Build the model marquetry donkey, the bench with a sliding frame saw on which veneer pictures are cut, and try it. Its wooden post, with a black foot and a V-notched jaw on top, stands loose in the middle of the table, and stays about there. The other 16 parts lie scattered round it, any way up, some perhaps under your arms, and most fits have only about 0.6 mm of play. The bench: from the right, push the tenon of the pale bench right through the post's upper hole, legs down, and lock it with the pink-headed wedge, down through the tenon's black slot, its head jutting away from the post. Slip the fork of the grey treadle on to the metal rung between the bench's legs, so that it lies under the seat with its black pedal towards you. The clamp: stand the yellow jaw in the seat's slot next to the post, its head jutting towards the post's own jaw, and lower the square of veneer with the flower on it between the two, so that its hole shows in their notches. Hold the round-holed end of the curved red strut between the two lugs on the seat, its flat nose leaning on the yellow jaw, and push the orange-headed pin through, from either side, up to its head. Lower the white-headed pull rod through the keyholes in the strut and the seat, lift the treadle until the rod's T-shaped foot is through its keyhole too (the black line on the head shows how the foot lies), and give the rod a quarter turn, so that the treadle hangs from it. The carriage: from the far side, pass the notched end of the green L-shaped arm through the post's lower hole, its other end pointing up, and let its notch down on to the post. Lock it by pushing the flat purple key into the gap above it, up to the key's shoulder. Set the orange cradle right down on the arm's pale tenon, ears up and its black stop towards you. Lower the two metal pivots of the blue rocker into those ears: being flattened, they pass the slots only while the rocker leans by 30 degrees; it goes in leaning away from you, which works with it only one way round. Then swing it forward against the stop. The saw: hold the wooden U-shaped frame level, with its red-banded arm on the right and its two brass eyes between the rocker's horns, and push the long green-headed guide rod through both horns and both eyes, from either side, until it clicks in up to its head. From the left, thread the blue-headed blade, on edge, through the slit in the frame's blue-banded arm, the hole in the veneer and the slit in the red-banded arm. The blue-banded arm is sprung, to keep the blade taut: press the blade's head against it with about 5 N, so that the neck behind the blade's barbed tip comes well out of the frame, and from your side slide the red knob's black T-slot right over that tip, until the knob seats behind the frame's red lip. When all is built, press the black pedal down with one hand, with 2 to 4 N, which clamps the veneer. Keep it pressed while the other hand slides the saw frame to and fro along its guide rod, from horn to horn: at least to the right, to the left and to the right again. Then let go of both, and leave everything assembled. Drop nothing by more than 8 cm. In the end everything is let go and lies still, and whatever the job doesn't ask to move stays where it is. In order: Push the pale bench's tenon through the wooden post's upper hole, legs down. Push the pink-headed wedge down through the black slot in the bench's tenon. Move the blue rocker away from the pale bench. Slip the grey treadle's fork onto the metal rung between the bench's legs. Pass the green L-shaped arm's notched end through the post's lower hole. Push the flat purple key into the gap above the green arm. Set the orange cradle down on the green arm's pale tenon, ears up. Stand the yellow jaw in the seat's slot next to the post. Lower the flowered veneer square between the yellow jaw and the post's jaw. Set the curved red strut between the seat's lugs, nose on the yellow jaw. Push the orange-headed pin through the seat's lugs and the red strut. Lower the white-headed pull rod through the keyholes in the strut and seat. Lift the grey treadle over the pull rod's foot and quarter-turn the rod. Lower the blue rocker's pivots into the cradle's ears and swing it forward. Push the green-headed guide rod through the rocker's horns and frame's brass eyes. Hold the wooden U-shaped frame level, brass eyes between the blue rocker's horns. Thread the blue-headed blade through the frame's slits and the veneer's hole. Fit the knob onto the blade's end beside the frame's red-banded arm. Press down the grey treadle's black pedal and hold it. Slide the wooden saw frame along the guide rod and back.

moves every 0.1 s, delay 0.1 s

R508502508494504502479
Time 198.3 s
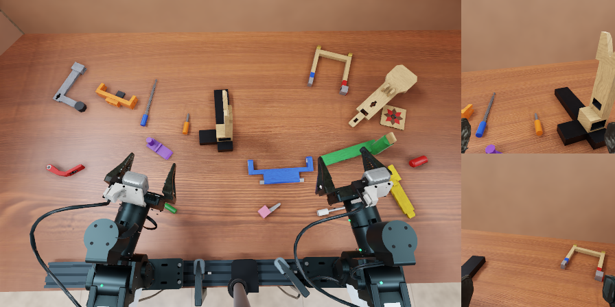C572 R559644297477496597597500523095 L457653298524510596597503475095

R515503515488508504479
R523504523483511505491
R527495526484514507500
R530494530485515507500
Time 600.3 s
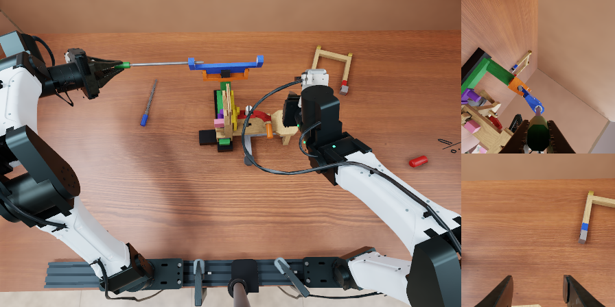C572 R545658344496554584600505502038 L437648354582533548500418557014

R527512531491503501500 L502498501
R527512531491503500500 L501498501
R528512530491503500500 L501498501
R529513530491503501500 L501498501
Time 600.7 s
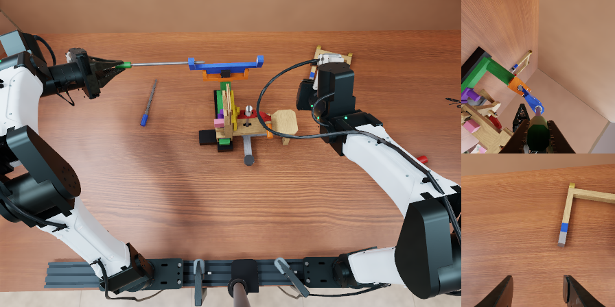C572 R555662353501563578600506494038 L437648354581533547500418558014

R530513530491503501500 L500498501
R530514530491503501500
R529515531491503500500
R529516531492503500500
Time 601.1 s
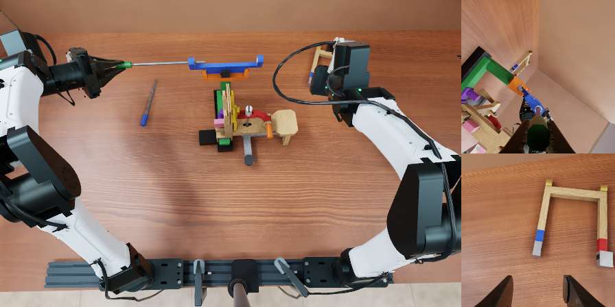C572 R566665362505570571599506487038 L437648354581534547500419558014

R530518530492503500500
R531520529491504500500
R531521528491504500500
R531522527491504500500
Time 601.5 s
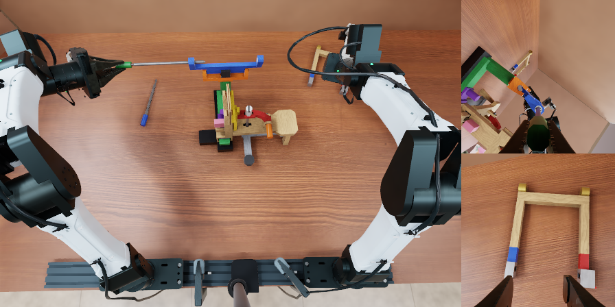C572 R576670372509577563598505480038 L437648354581534547500419559014

R529523523491503499500
R526522520493502499500
R522520516494502499500
R515515511495501500500
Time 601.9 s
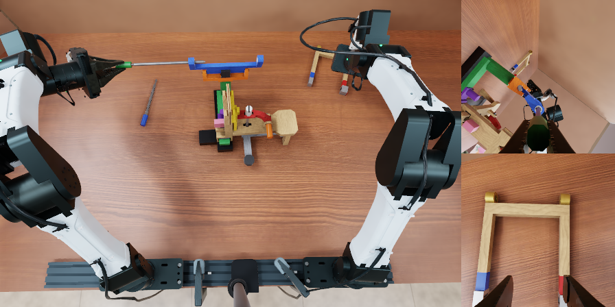C572 R585676378512582556597503475038 L437648354581534547500419559014

R513514508496500500500
R512514507496500500500
R513516506496500500500
R512517504495500500500
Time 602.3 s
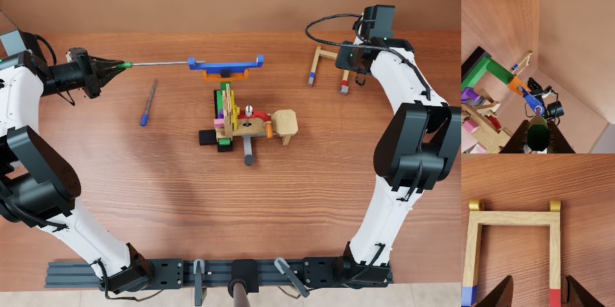C572 R588677380513583554596503473038 L437648354581534547500419559014

R510517503495500500500
R509515504496500500500
R510514504497500500500
R510515503496500500500
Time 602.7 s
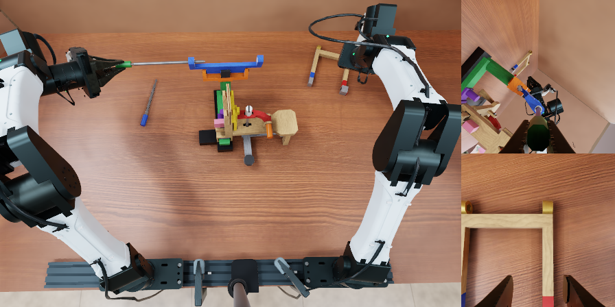C572 R590679381513584552596503472038 L437648355581534547500419558014

R508514502496500500500
R506513501497499500500
R504511501
R503511500
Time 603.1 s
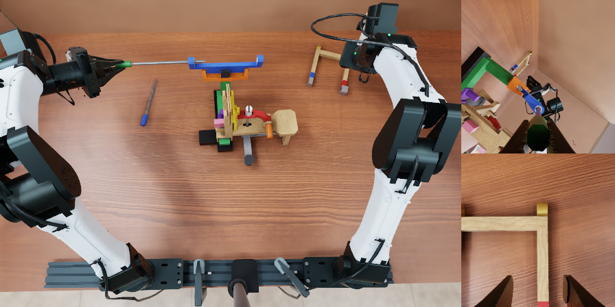C572 R591680382513585551596502471038 L437648355581534548500419558014

R504511500
R504511500
R503509500
R501506500
hold
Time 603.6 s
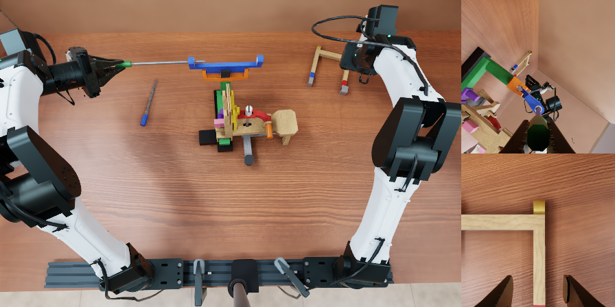C572 R592683382513586549596502472038 L437648355581534548500419558014

hold
hold
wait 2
R501506503
R502513505
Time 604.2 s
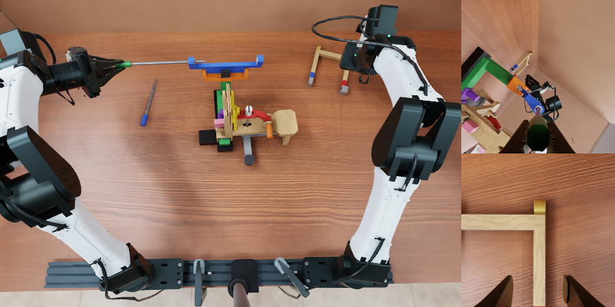C572 R592683382513586550596502472038 L437648355581534548500419558014

R502519507
R503521508
R504517509
R504512508
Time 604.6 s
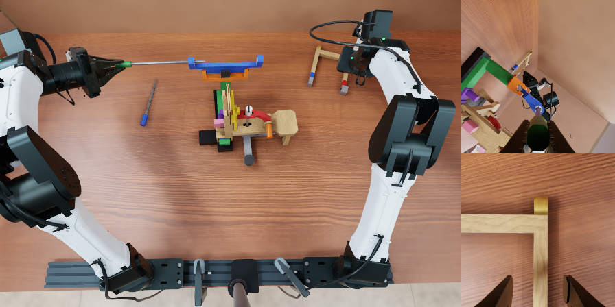C572 R593690384512587548596502472038 L437648355581534548500419558014

R504508508
R503506507
R502506507
R502504505
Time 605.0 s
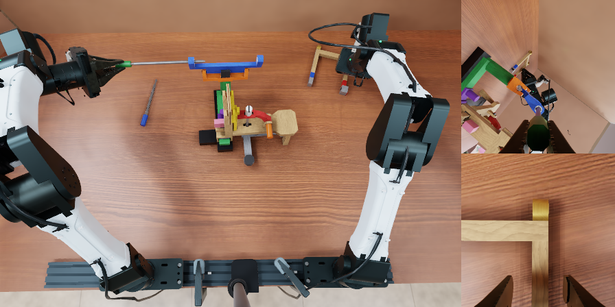C572 R593693385512587548596502472038 L437648355581534548500419558014

R502505505
R503505505
R503505505
R502504504
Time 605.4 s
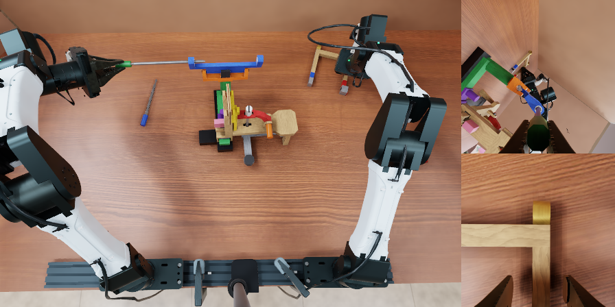C572 R593695386512587548596502472038 L437648355581534548500419558014

R502501503
R502499503
R502498503
R502499503
R502498503
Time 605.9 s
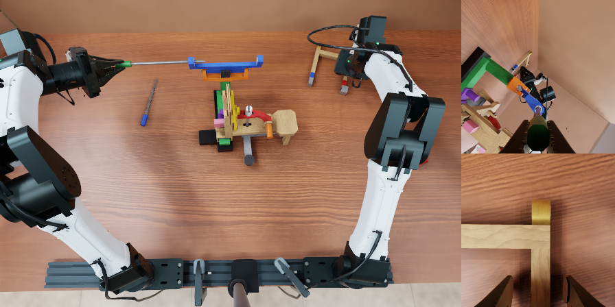C572 R593696387512586549596502472038 L437648355581534548500419558014

R501499502
hold
hold
R500500501500501499462
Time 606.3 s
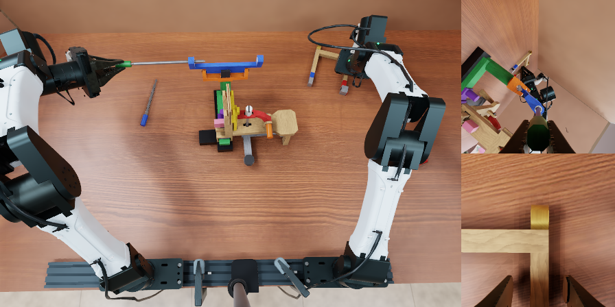C572 R594695387513586549596502472038 L437648355581534548500419558014

R500500500500501500462
R500501500500500500487
R500501499500500500489
R500501499500500500489
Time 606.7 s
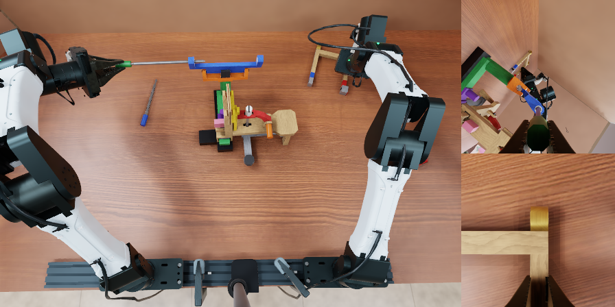C572 R594695387513586550596502472012 L437648355581534548500419558014

R500501499500500500489
hold
R500501498
R500501498
R500502498
R500502498
R500502498
R500502498
R500501498
R500502498
R500501498
R500501498
R500501498
R500501498
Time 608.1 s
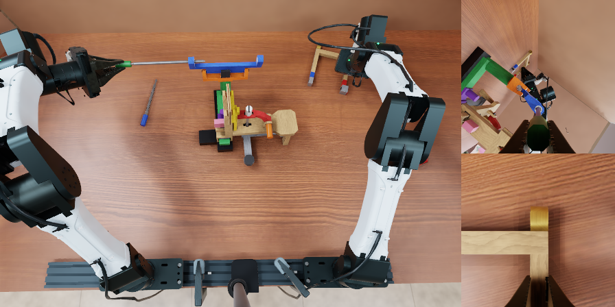C572 R594695387513586550596502472012 L437648355581534548500419558014

R500490498
R500479498
R496459493
R492439491
R486424487504498499490
R488430497509498499490
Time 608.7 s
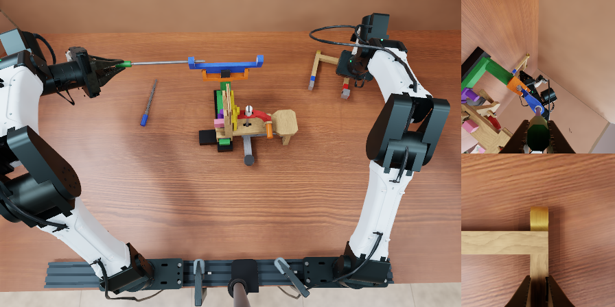C572 R593691380511590542596501472012 L437648355581534548500419558014

R484424493510498499490
R477428483508497499490
R472428472506496499490
R471426467507496499490
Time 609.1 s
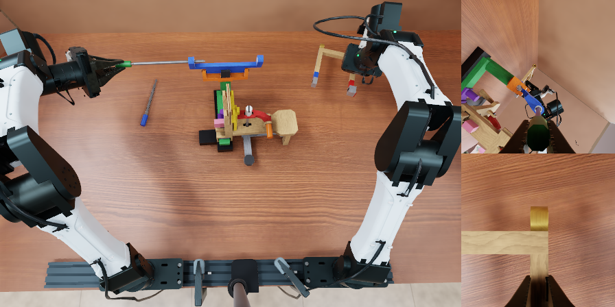C572 R590677374511589544596501474012 L437648355581534548500419558014

R473426464508496500490
R473431461508496500490
R471437459507496500490
R470446463506496500490
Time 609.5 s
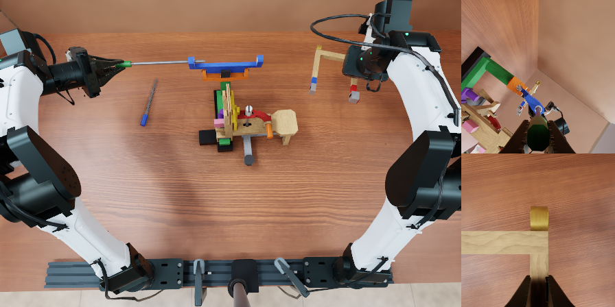C572 R581658358509588546598502479012 L437648355581534548500419558014

R471452469506497500490
R474457473506498501490
R474460474505498501490
R473459474505498500490
